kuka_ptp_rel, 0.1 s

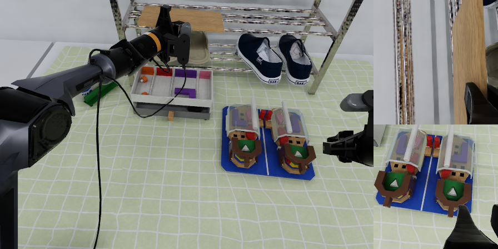R joints 5 55 -41 0 39 0, 270 -278 202, 65 5 -76, 8 -100 0, 25. L joints -20 125 -102 36 -16 55, 614 59 240, 88 -45 -11, -10 5 -99, 6. Camera -20 18 579, 64 1 -77, 5 -100 2

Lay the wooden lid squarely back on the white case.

R: GRIP(25.9)
L: PTP_REL {A1 -0.52, A2 -2.31, A3 6.69, A4 -3.81, A5 -6.05, A6 4.22}
L: GRIP(0.0)
